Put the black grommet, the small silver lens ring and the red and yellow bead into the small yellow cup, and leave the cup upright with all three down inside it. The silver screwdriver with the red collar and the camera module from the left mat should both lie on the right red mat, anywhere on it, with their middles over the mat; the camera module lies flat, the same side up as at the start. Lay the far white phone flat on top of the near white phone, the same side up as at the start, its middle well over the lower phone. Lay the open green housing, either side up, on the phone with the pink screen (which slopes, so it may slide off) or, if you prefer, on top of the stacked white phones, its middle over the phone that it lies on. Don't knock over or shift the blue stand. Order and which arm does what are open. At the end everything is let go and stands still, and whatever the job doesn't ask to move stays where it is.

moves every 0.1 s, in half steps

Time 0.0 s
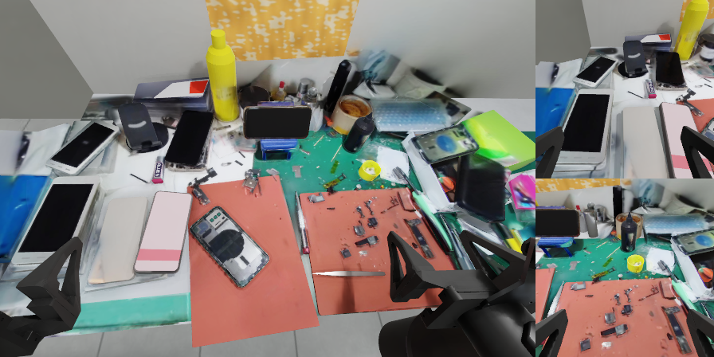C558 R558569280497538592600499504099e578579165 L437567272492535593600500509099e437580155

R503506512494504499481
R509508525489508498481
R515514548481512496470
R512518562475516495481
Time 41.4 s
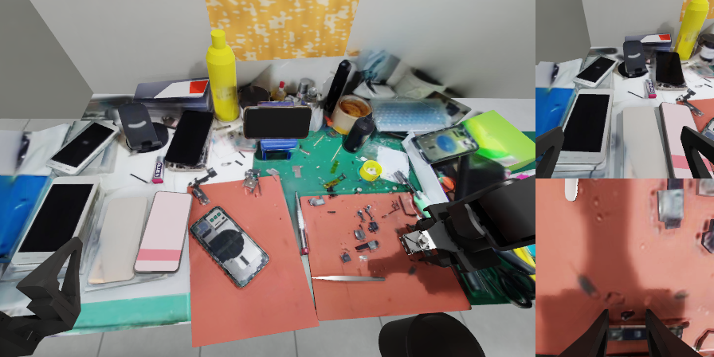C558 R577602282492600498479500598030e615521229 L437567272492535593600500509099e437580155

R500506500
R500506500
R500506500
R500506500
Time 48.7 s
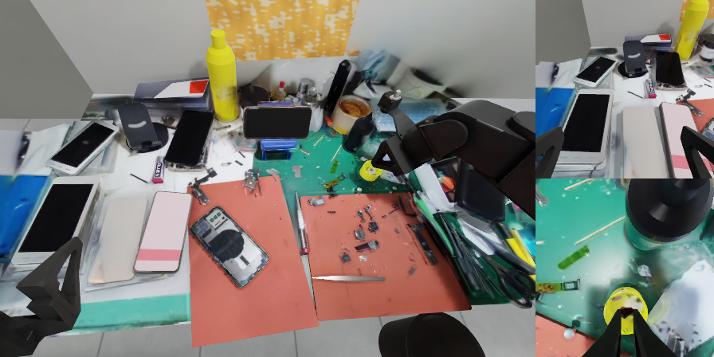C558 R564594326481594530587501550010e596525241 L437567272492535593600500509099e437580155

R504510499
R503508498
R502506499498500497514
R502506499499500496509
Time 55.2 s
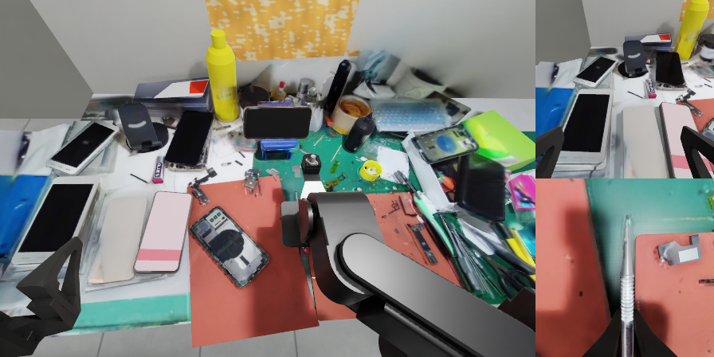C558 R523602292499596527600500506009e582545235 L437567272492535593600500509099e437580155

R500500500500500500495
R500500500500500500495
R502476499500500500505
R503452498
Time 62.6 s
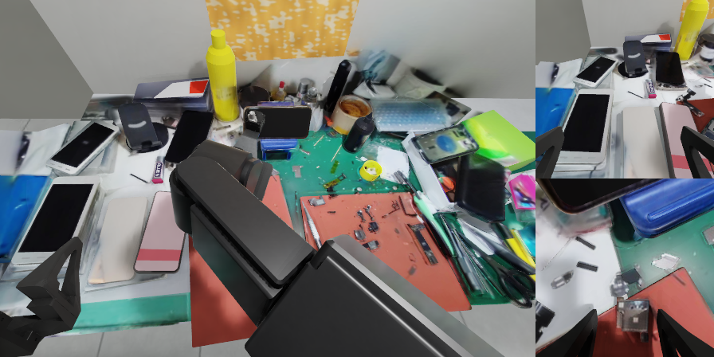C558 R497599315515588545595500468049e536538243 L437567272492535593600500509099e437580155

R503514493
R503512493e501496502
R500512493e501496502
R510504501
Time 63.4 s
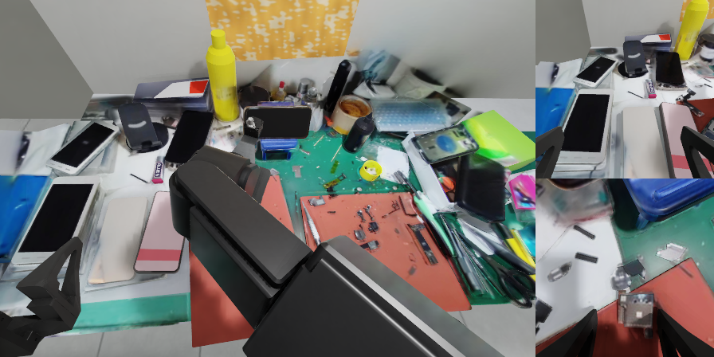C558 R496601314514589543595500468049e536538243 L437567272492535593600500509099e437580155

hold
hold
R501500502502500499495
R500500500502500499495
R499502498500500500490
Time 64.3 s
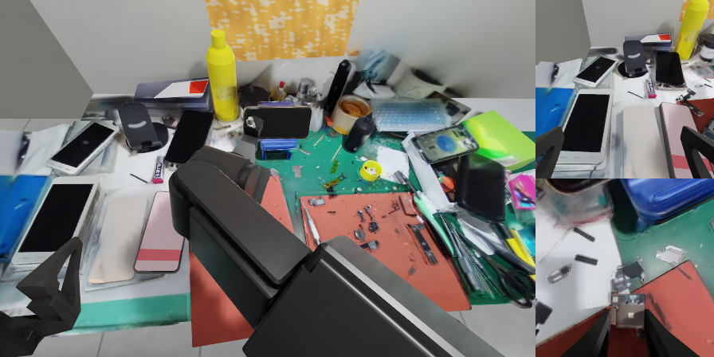C558 R496601314515588544595500468027e536538243 L437567272492535593600500509099e437580155

R502502499498500501490
R502502499498500501490
R499502498500500500495
R497500499500500500495
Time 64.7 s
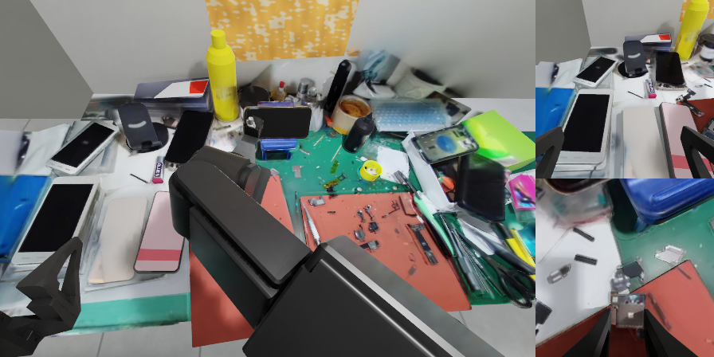C558 R496601314515588544595500468026e536538243 L437567272492535593600500509099e437580155

R502474499500500500495
R504450499500500500505
R519432497506488501500
R545424492508478502500
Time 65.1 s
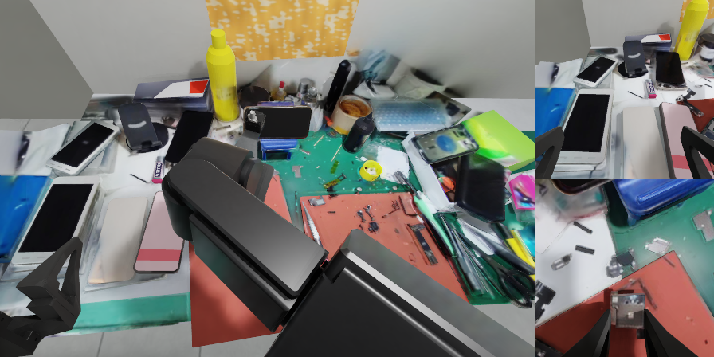C558 R498594311514590541596499470026e543537244 L437567272492535593600500509099e437580155

R568448486508472502500
R568474476507470500500
R553488467506468501500
R547500455501468502500
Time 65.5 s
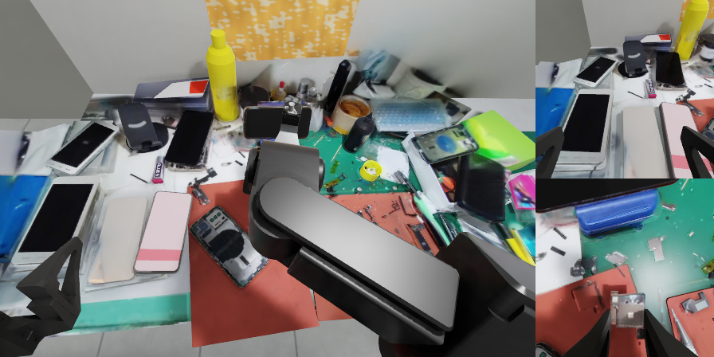C558 R512589308505588546599500489026e567538244 L437567272492535593600500509099e437580155

R558502454500470500500
R562500459500472500500
R563500458501472502500
R560502453499472503500
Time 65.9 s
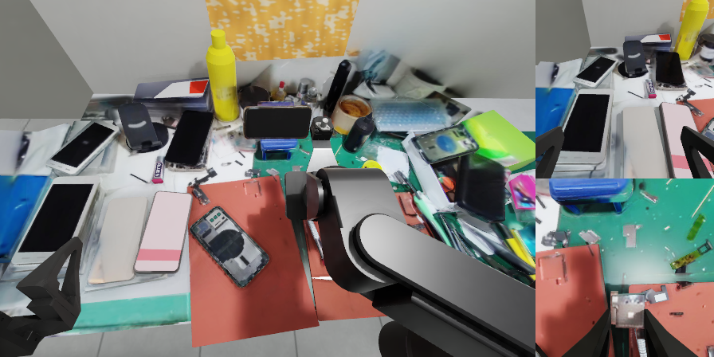C558 R524589302497588547600499509026e586538239 L437567272492535593600500509099e437580155

R562504452497474502500
R565504457498472501500
R559502463501472502500
R543504471498482501500
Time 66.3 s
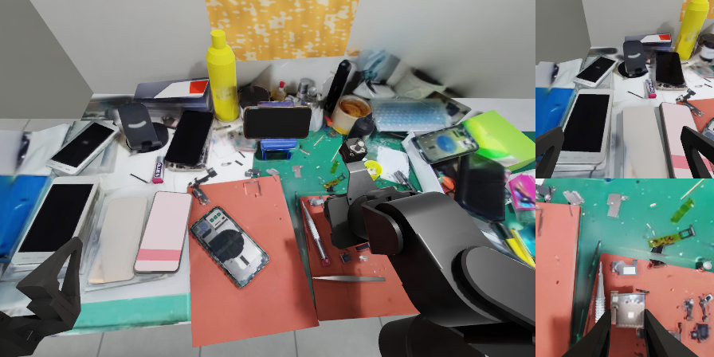C558 R537590295488588545596499527026e602536231 L437567272492535593600500509099e437580155

R524520479498494501500
R507526486e509522477
R507532481e506524477
R505532489
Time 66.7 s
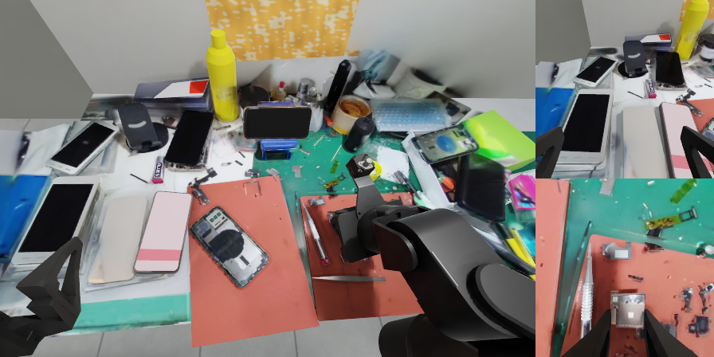C558 R539594292486588545596500530026e605538227 L437567272492535593600500509099e437580155

R501524497
R504524499
R503524498
R499518496
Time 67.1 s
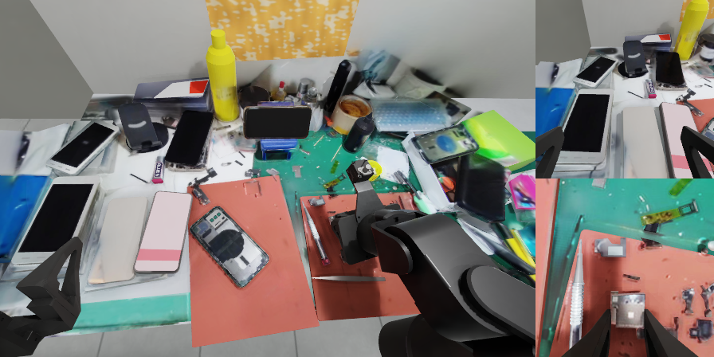C558 R540598292487588545596499529026e605539226 L437567272492535593600500509099e437580155

R496516498
R492520496
R494524494
R491520494
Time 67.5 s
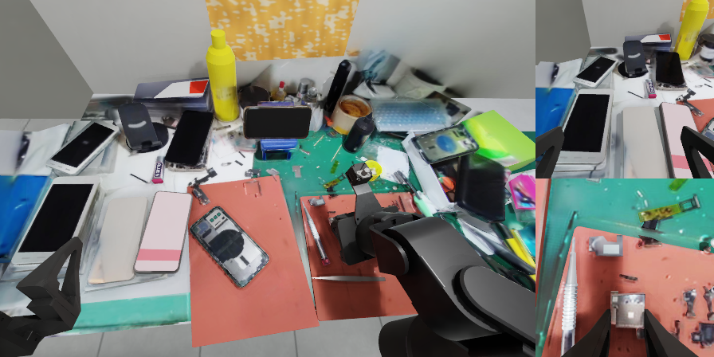C558 R541600292487588546596499529026e605540226 L437567272492535593600500509099e437580155

R491512494
R489506495
R489506495
R489506495
R489506495
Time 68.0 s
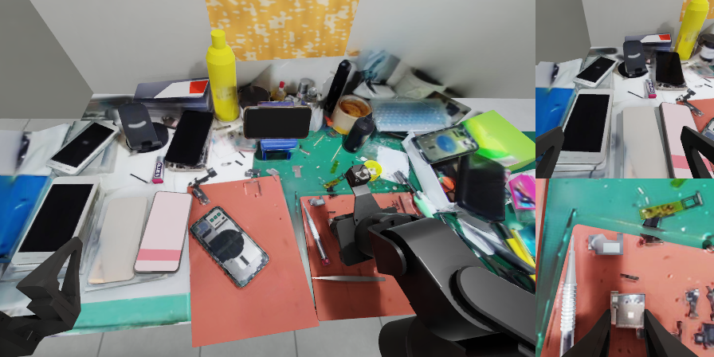C558 R541600292487588545596499529026e605540226 L437567272492535593600500509099e437580155

R493504497
R497502499
hold
hold
R499502498498498501516
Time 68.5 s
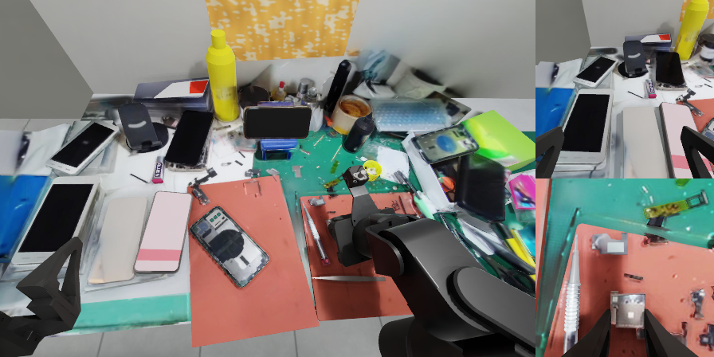C558 R540601292487588545596500529029e604540226 L437567272492535593600500509099e437580155

R499502498498498501516
R502502499500500500511
hold
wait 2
R500476500 L492506517494504502493
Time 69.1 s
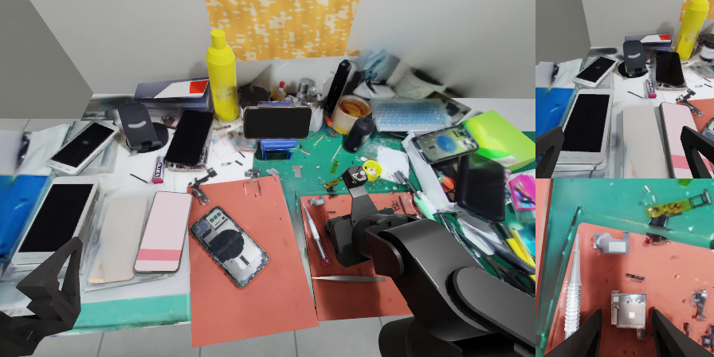C558 R540601292487589544596500529041e605540225 L438568273492535593600500508098e435579157

R500452500 L484512537487508502493
R517418496508500502500 L466518568479514504500
R527388494519496507500 L454524586473518506500
R554394488523498506500 L443532595469518508500
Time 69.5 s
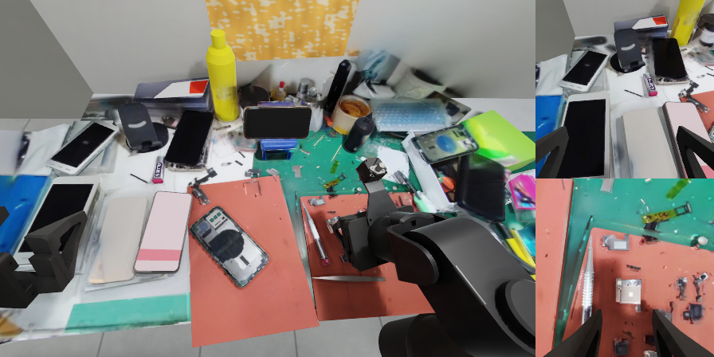C558 R542589290484587548596501529041e610537224 L434570285503549587600502496092e426576170

R560412482524500503500 L443538595467516508500
R541436475518498502500 L445542594466516506500
R528456470512496504500 L451542592466520506500
R521466481511498502500e528494467 L447544590464518507500
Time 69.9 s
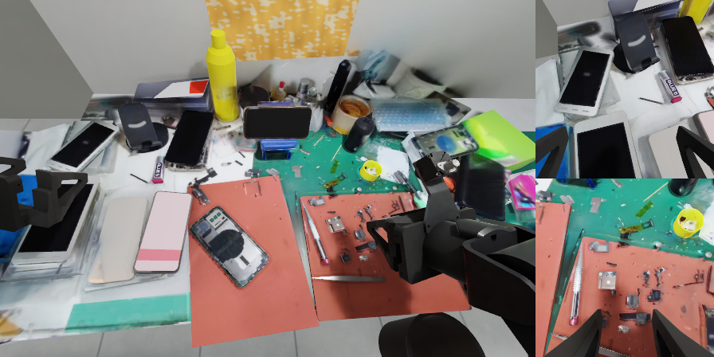C558 R550579286482581556596501529041e619532217 L425575303512566574598504481092e414565192

R521472488507498500500e522494476 L443546588464516507500
R510484493 L449544579466514503500
R509486496 L453544570466512503500
R509488499 L459540551473508503500
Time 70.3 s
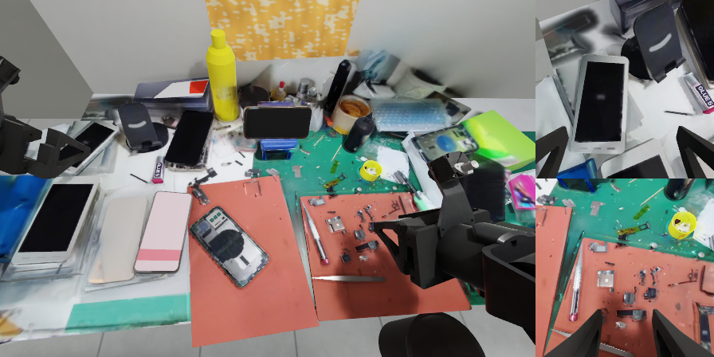C558 R551577286481580558596501529041e621532215 L418580319518579559595502468092e409549213

R508490497 L463534539478506503500
R509488499 L472530519482504502500
R509490499 L474528508485500503500
R507492500 L487518502492500503500
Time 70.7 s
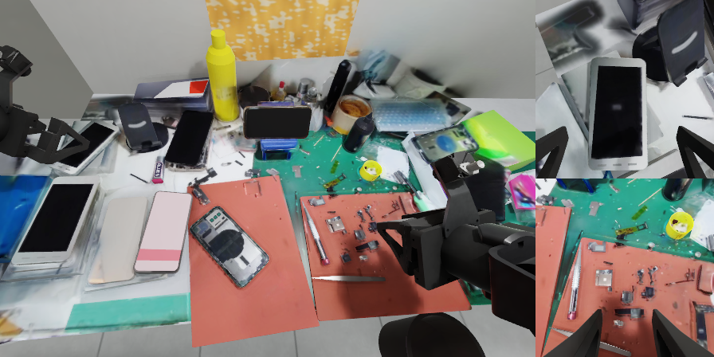C558 R552577285482579558596501530041e622532214 L414583324519584551594500465092e408538222

R502494499 L493512497
R500496500 L499506498
L499504498
L499504498
L499504498
